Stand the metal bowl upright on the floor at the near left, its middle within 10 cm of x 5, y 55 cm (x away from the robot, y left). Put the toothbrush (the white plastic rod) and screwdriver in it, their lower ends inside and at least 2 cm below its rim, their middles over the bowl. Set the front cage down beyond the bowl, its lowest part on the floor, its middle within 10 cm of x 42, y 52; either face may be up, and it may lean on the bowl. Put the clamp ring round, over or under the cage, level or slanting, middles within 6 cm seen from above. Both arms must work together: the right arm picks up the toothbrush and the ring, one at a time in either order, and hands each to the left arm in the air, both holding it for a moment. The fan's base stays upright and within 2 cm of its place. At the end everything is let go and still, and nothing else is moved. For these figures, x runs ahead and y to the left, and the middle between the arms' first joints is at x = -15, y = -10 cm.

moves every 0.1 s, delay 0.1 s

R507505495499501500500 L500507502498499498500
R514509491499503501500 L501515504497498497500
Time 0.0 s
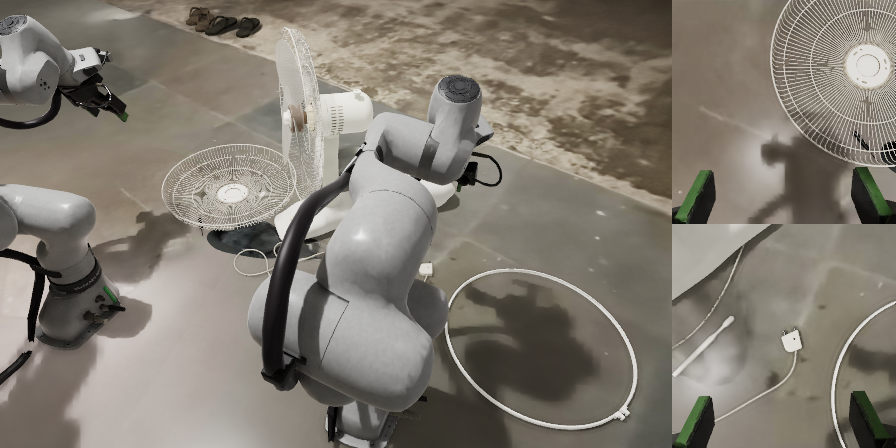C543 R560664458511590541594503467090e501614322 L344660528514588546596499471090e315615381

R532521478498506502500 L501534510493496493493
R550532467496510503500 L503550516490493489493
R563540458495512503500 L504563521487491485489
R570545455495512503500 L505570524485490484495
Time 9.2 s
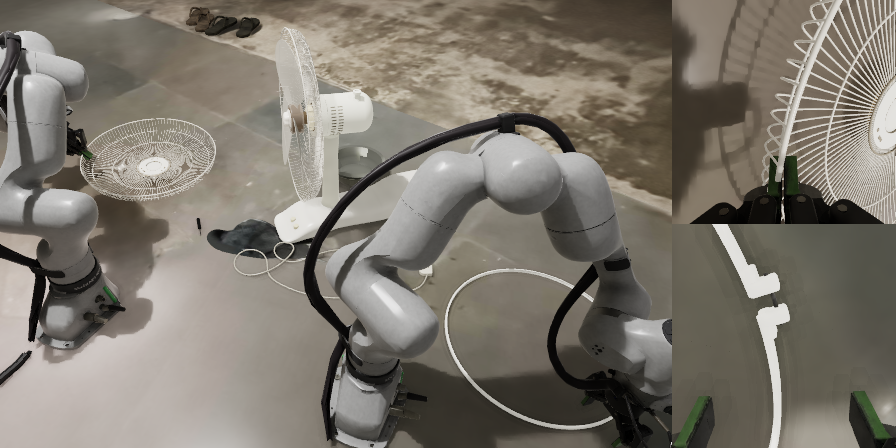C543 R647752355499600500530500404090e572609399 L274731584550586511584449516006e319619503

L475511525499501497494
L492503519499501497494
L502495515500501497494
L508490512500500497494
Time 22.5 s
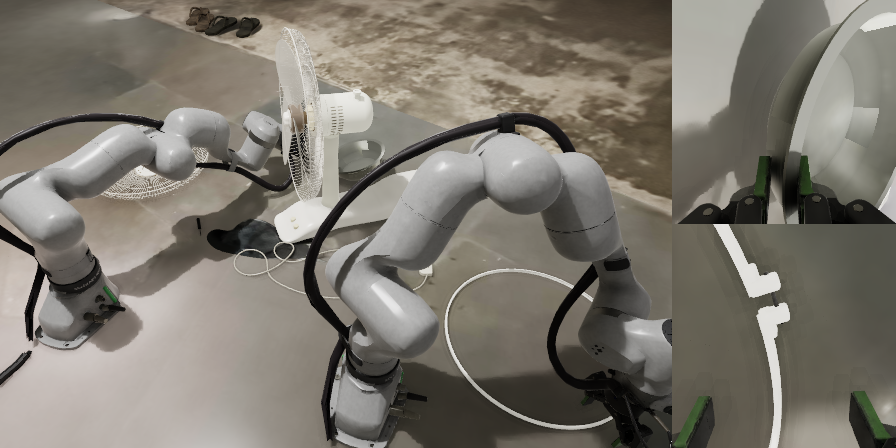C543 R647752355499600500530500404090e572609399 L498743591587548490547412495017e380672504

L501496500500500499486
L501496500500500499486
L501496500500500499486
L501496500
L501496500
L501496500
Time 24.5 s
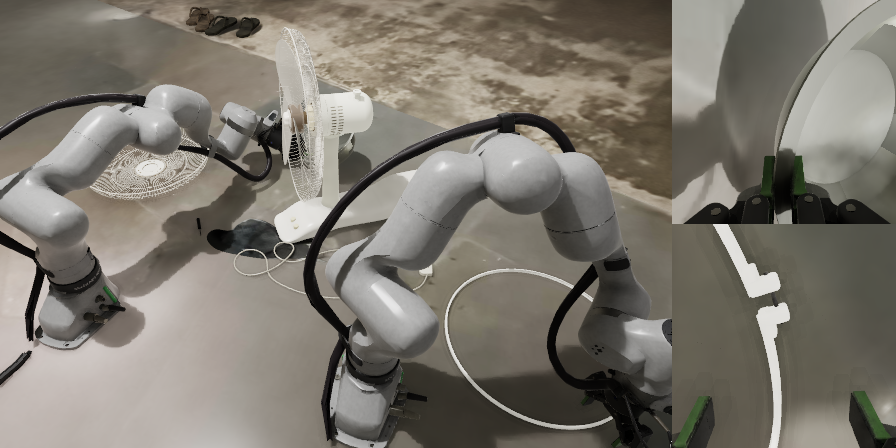C543 R647752355499600500530500404090e572609399 L474739599585552491552415493013e371654509

L410491498501500523490
L411489490500499522490
L412487484499498521490
L414482471498496518490
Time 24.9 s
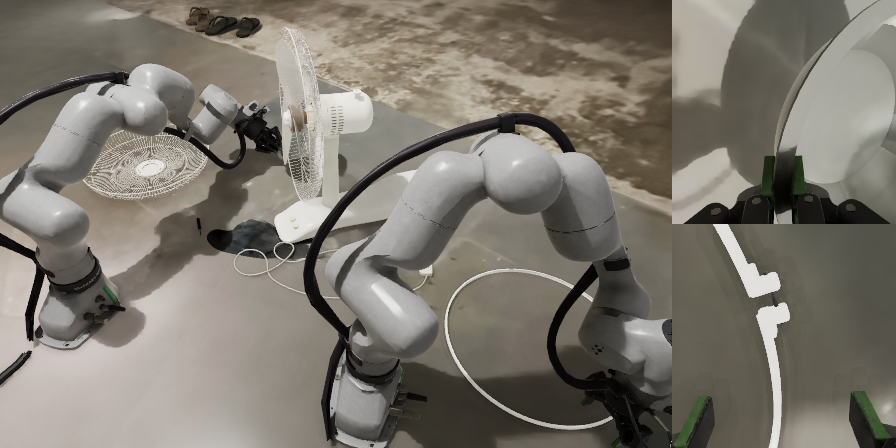C543 R647752355499600500530500404090e572609399 L446736601571570492569428489013e364636505

L415478462498495515490
L417474451498493513490
L418472443500493511490
L418470438501492510490
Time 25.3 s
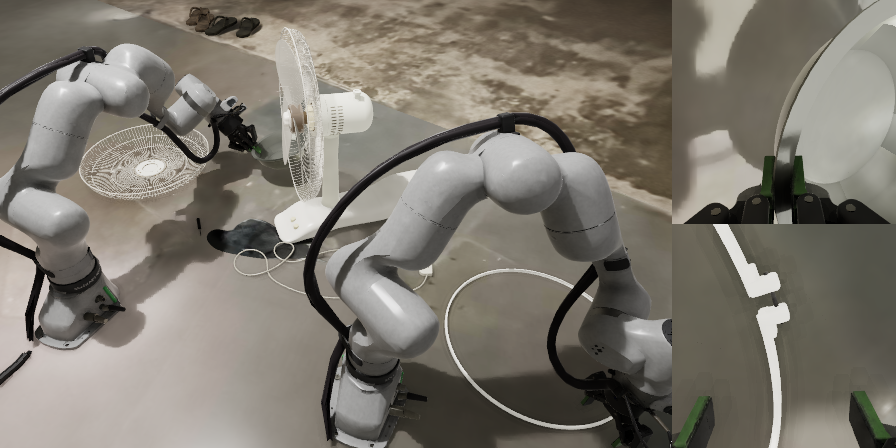C543 R647752355499600500530500404090e572609399 L423731592563577493577436494013e358619497

L418469436502493509490
L417469436502493509490
L417469438502493509490
L417472440502493508490
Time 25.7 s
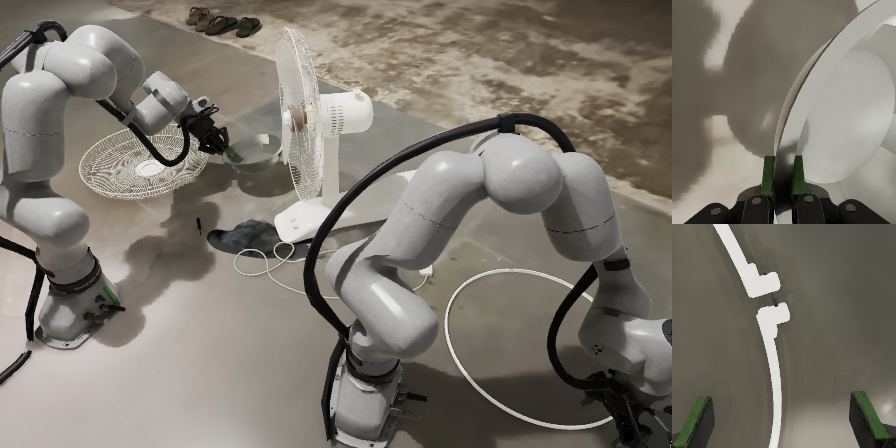C543 R647752355499600500530500404090e572609399 L400724574558581496581442499013e348602481

L418473443502492506490
L417476446503492505490
L417479448503492504490
L417482450503493504490
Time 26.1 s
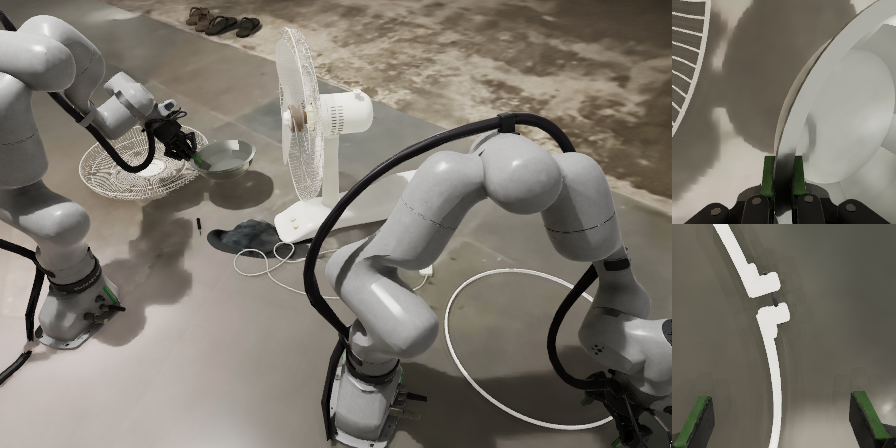C543 R647752355499600500530500404090e572609399 L377719557554584499584446505013e336592464

L417484452503493503490
L417486454504493502490
L417487456504493501490
L417488456504493501490
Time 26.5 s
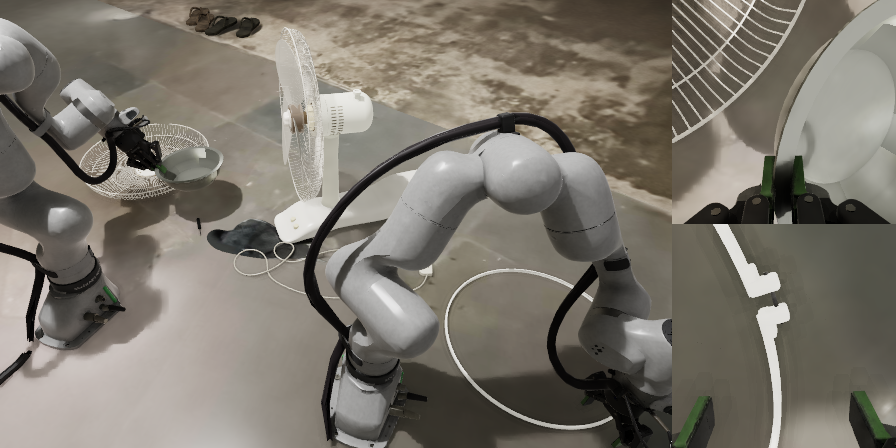C543 R647752355499600500530500404090e572609399 L352718541552585502585448509013e325588448

L418487457503493500490
L419487457503493500490
L419487459503493500490
L417490462503494500490
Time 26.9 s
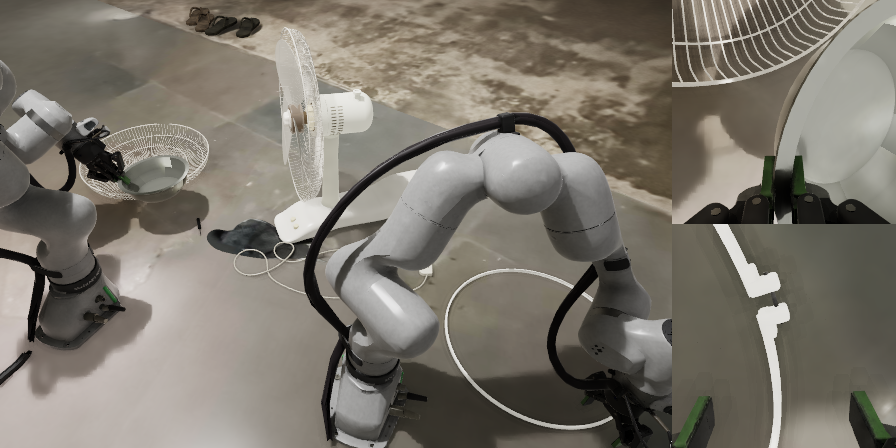C543 R647752355499600500530500404090e572609399 L331718528552585505584448513013e320588434

L416493464503494500490
L413498469503494501490
L410503473502494501490
L406509478501495502490
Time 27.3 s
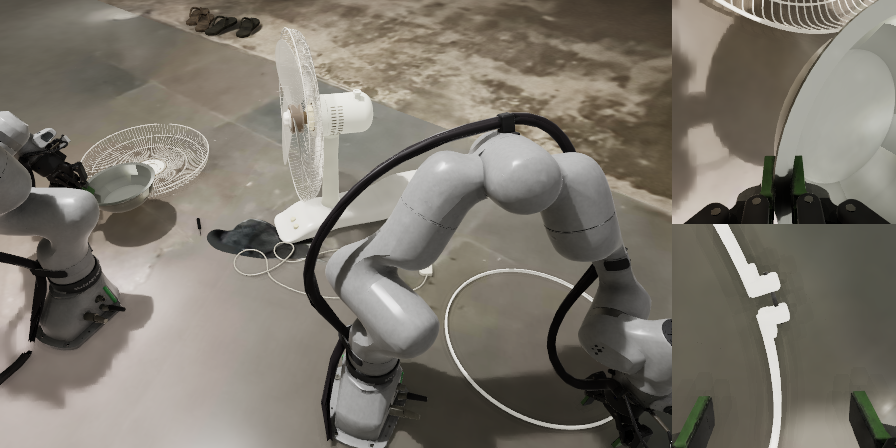C543 R647752355499600500530500404090e572609399 L308718515553584510583446516013e318590426

L400514482499496502490
L397520486497497503490
L395525489495498504490
L410522495495498504490
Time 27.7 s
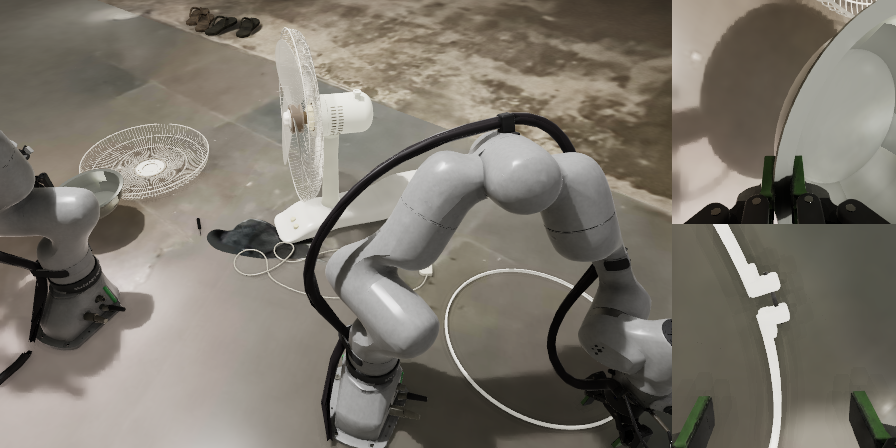C543 R647752355499600500530500404090e572609399 L283723506554583516581444518013e315590436

L426520499494499504490
L447513502495500504490
L462507504496500504490
L472501504497499503490
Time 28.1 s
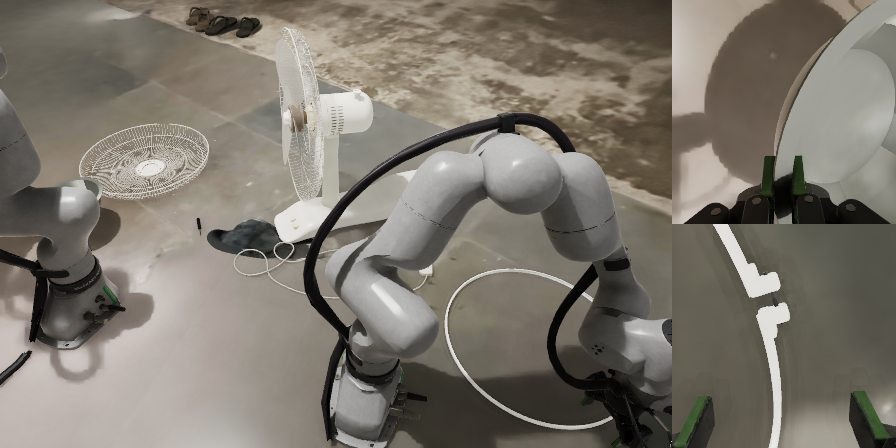C543 R647752355499600500530500404090e572609399 L271728505553584514582445519013e312591453

L477496505498498503490
L479494506499498502490
L480494507500498502490
L482495505
